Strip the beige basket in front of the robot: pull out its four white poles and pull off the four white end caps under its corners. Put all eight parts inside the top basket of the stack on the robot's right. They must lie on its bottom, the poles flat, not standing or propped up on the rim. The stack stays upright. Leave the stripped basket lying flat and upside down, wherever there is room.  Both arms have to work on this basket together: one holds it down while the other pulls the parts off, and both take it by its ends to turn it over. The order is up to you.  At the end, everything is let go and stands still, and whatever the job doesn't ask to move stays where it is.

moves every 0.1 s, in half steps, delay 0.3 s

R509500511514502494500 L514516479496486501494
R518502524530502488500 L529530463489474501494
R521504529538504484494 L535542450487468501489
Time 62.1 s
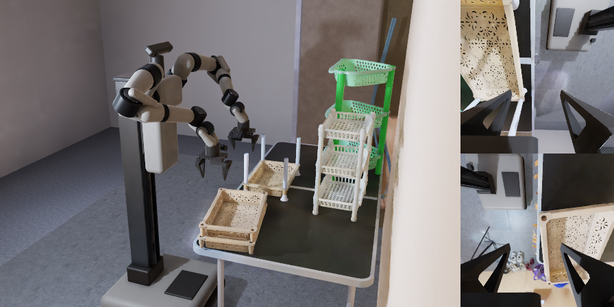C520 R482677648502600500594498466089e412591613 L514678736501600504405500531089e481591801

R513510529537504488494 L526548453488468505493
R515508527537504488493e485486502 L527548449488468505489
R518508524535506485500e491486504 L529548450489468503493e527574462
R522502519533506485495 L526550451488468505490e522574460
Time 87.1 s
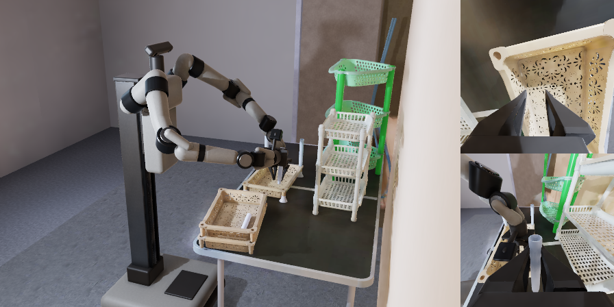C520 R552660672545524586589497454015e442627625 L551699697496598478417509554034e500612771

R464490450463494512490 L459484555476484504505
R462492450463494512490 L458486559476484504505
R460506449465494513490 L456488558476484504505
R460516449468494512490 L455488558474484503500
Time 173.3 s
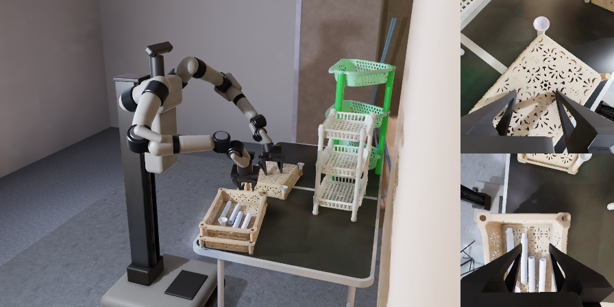C520 R516683637508593535598499479047e421624614 L549701717518581443404501472071e490609793

R552506550e556498524 L499508512
R555504547501500496500 L499510512
R560502546499500496505 L499508512
R555508547499500498505 L499508512
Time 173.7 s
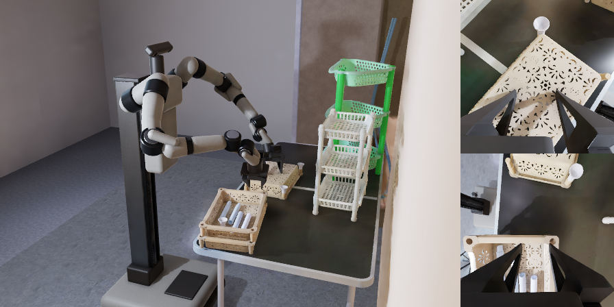C520 R525686648506593536598502479047e432628619 L549701717518581443404501472071e490609793

R554510553 L497510512
R554508551 L497510512
R554508551e555494541 L499510512
R554508551e555492542 L499508512
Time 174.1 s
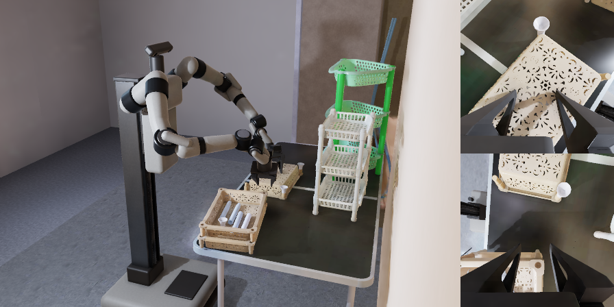C520 R535688657507593536598501479051e442630626 L549701717518581443404501472071e490609793

R552504544501500498500 L499510512
R547502540 L497510512
R539502532 L497510512
R525496515 L499508512
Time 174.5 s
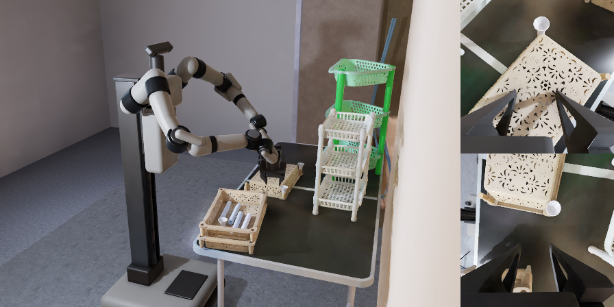C520 R544691667507593536598501479051e452630634 L549701717518581443404501472071e490609793

R522494510 L499508512
R523498507 L497510512
R523500508 L497510512
R520496512 L499510512
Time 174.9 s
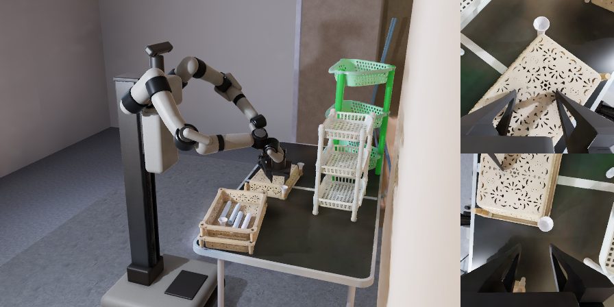C520 R549692674506593537598502479051e458631640 L549701717518581443404501472071e490609793

R517494505 L499510512
R516496502 L497508512
R515498500 L499508512
R514498502 L499510512
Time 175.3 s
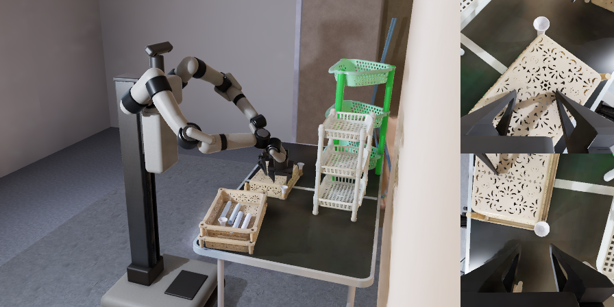C520 R552693676506593537598502479051e460631643 L549701717518581443404501472071e490609793

R514496502 L497510512
R513496499 L499508512
R509494496 L499510512
R508494494 L497510512
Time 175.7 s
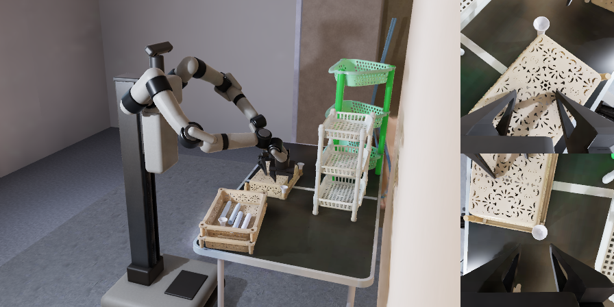C520 R554694678506593537598502479051e462630645 L549701717518581443404501472071e490609793

R507496491 L497510512
R507496491 L499510512
R507496491 L497508512
R504496495 L497510512
L499510512
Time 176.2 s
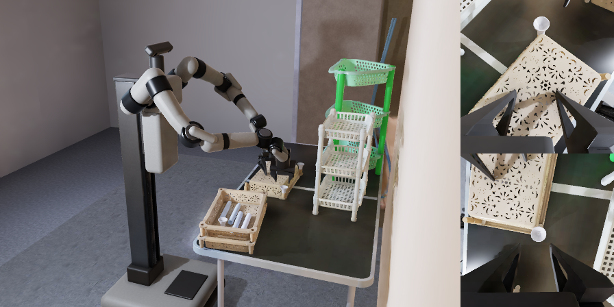C520 R554694678507593537598501479051e463630646 L549701717518581443404501472071e490609793

L499508512
L499508512
L497510512
L497510512
L497510512
L499508512
R504524507 L499508512
R508544517 L499508512
R501538519 L497510512
R497534524 L497510512
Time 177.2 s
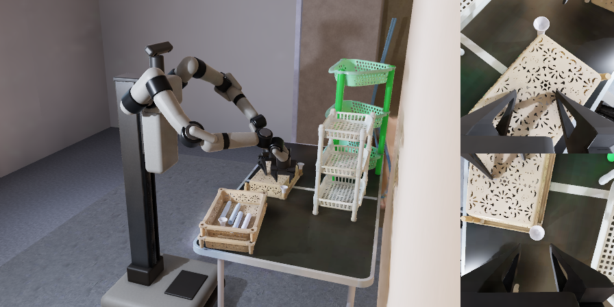C520 R555693677508593536598500479051e463630646 L549701717518581443404501472071e490609793

R499536518 L499510512
R499528516 L497510512
R496526515 L497510512
R499524512 L497510512
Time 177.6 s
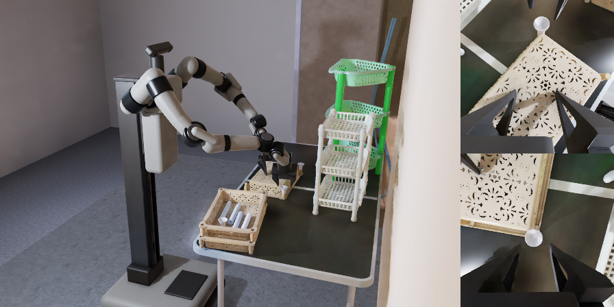C520 R557699679509593535598499479051e465631650 L549701717518581443404501472071e490609793

R498526514 L499508512
R494520513502500501460 L499510512
R496510507502502501460 L499510512
R496506505502500501462 L499510512
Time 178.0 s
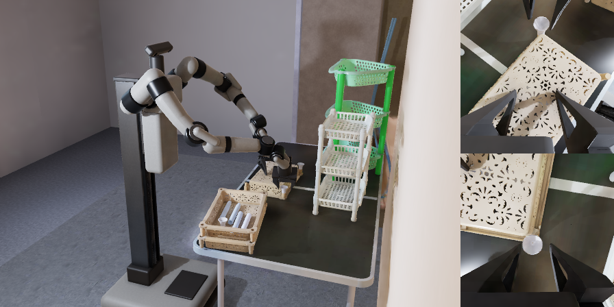C520 R558703681509593535598499479051e466632653 L549701717518581443404501472071e490609793

R496504505502500501471 L497510512
R495504503502500501471 L497510512
R495504503502502501471 L497510512
R498498501 L497510512
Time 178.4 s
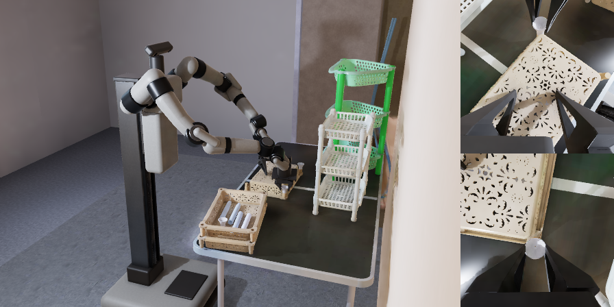C520 R557705682509593536598499479030e466633653 L549701717518581443404501472071e490609793

R498490501 L497510512
R498482501 L497510512
R499476504 L497510512
R500480506 L497510512
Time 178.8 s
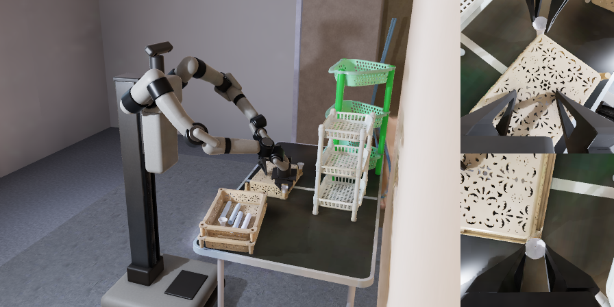C520 R557705682510593536598499478030e465633653 L549701717518580443404501472071e490609793

R500484506 L496510513
R502486507 L496510513
R502486507 L496510513
R502486507 L496510513
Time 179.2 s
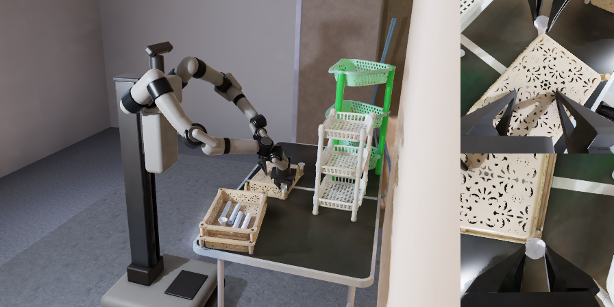C520 R557704681510593536597499477030e465633652 L549701716518580443404501472071e490609793

R502486507 L496510513
R502486507 L496510513
R502488507 L498510514
R502490507 L496510513
L497508512
R496512499 L495508511
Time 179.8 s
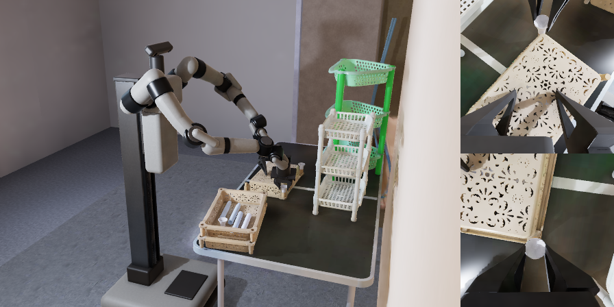C520 R556703681509593536597500477030e465633652 L549701716518580443404501472072e490609793

R495512495 L495508511
R495510495 L495510511
R497508495 L497508512
R499508498 L495508511
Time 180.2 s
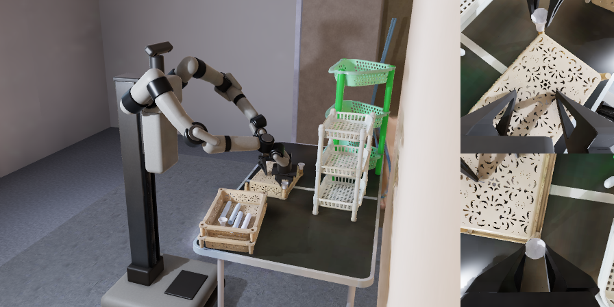C520 R557700683509592537598499478030e465632652 L550701717518580443404501472072e490609793

R499506496 L495510511
L495508511
L497508512
L497508512
R497474497 L502490507
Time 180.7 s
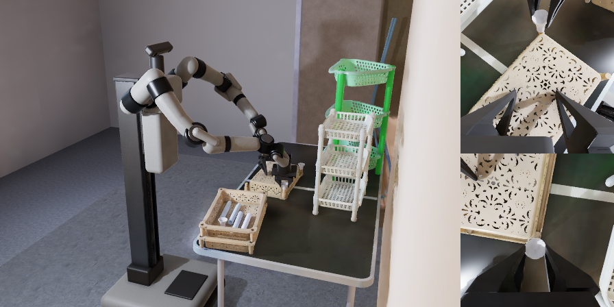C520 R557701683509592537598499478030e465632651 L550701717518580443404501472072e490609793

R495448495 L510470501
R488432482498498501490 L513456506506500502500
R485430471 L513444504
R475440457 L511442512499506498496
R467450449496500501490 L506452524500506500495
R462462444495500503490 L504468545502504499495
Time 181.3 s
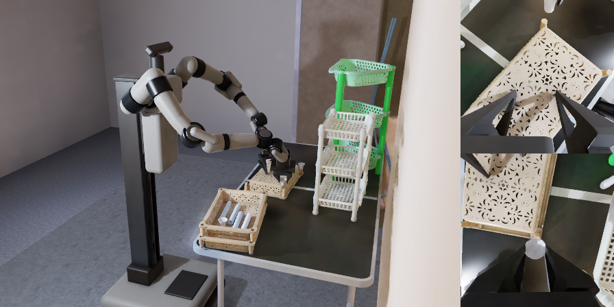C520 R555694681509593537598499478030e462631647 L550700720517584448405500470072e490607793

R462466444495500503490 L503472549502506499500
R459478440 L500476550501506498500
R455488439496500501490e458472449 L502476551501506498500
R455494437e457470453 L504476551501506496500
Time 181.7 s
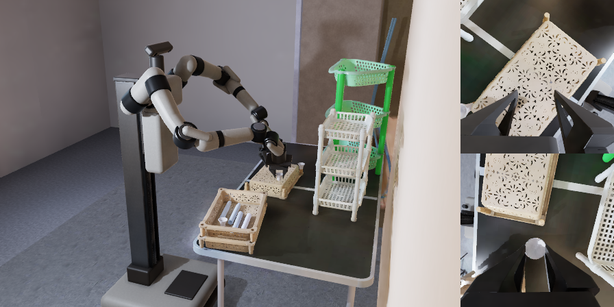C520 R549685672509593535598499479030e456628637 L550696729514586451404500472066e488601797

R458496436494500500490 L504476551501506496500
R462488437 L506478554501506498494
R460490443 L505480555502504499494
R459492439496500499490 L506480558503504497495
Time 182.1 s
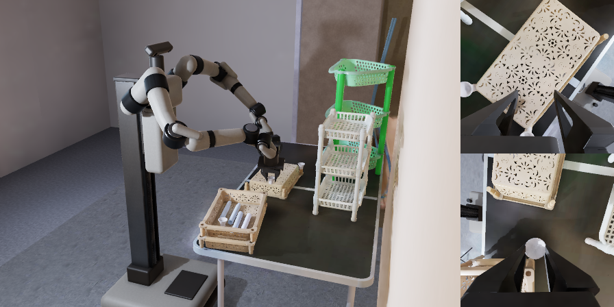C520 R540685660506594533598501478030e448624628 L548696742512587453403499474065e484597801

R455498437 L503482555501506498500
R456496442496500501490 L507482556501506498500
R459494440 L506482558502504499500
R460494443 L503484557502504499500
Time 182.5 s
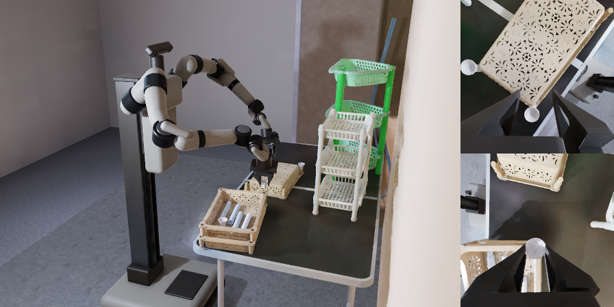C520 R532684648507595530598500478030e440621621 L547695755510589456403500477058e480593803

R459496440498498499490 L503484555503504497500
R456496442496498499490 L506486529
R458494442 L508484502
R458494442496500499490 L507484481494504498500
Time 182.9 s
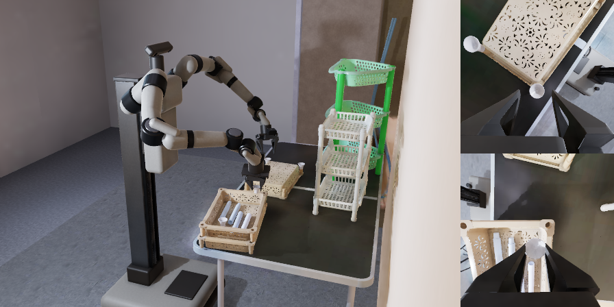C520 R523684637506596528598500479030e431617616 L547695768509591459402500478058e478591805

R459496440e466464486 L508484479494504498500
R458496444496500501490 L509484482495504496500
R456496442 L511484482495504496500
R460492437 L508488486
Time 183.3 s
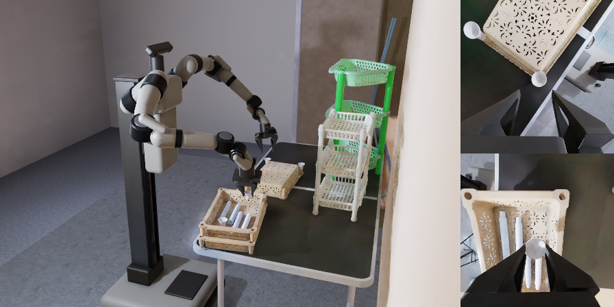C520 R514685625506596526598500479030e423613613 L546695773509591461402500478058e476590806

R460492437496500499490 L505492489
R455496437 L505492491
R456498442496500501490 L504494495
R457496438 L503496497
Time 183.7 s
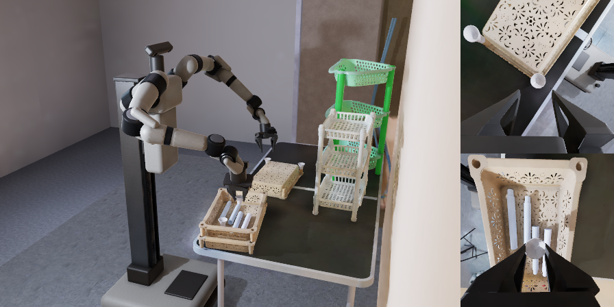C520 R506685614505597525598500480030e417607611 L546694772508591459402500479058e476590806

R459496439
R459498440496500501490
R460502443
R472516459
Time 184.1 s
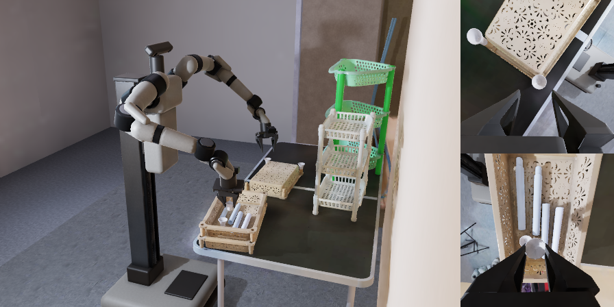C520 R497685602505597522598500480030e412603610 L547694771509591459402500480058e476590806

R480530467
R491548489
R500558500
R507548506
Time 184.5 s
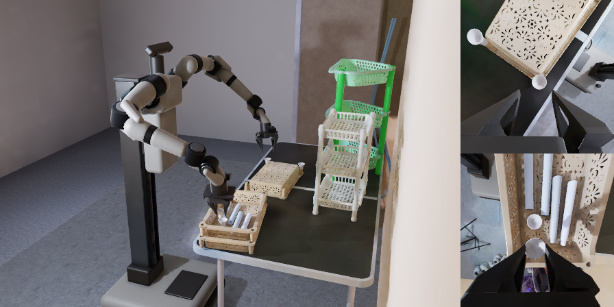C520 R490687592504598521598500479030e409602610 L547694771509591459402500480058e476590806

R509536507
R510524501
R508520500
R506510502499500498515
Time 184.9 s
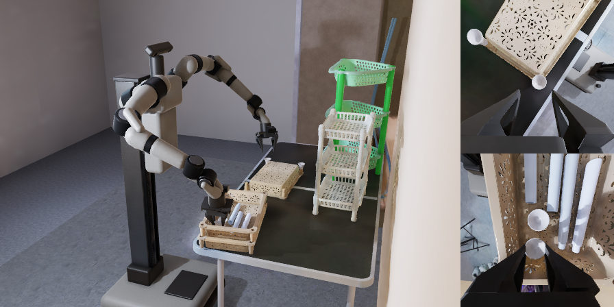C520 R488698591504598521598501479030e411608610 L547694771509591459402500480058e476590806

R501508504500500500515
R498508506499498502514
R501502504
R503498503
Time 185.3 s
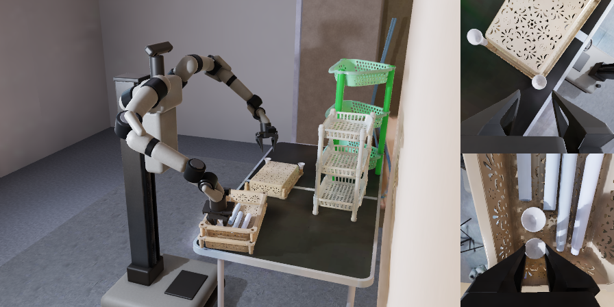C520 R490700591506598520598499479035e412610611 L547694771509591459402500480058e476590806

R501498502
hold
R502486501
R500472500
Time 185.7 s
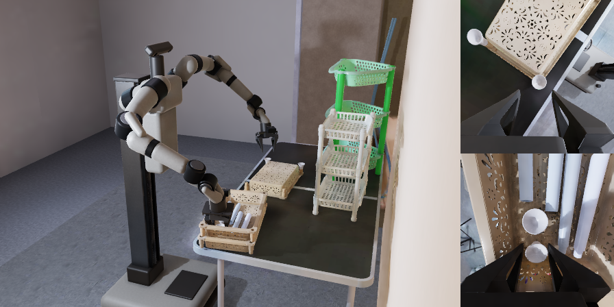C520 R489701591505598520598499479043e412610611 L547694771509591459402500480058e476590806

R496454507
R492438508
R488438511
R488446507
R490456507
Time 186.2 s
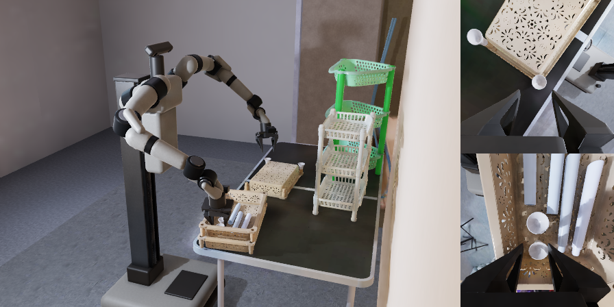C520 R488697593504598520598500480043e410607610 L547694771509591459402500480058e476590806

R495472505
R496476505
R495478505
R496476505
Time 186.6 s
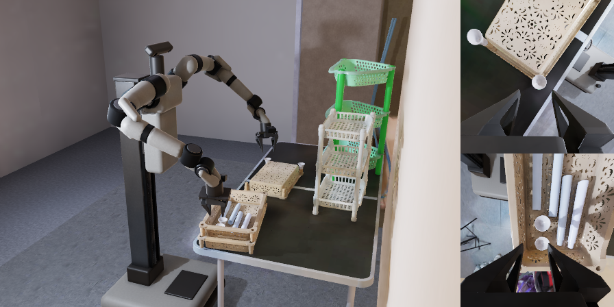C520 R486688594504598520598500480043e407599610 L547694771509591459402500480058e476590806

R499478504
R498482506
R498484506
R497484503
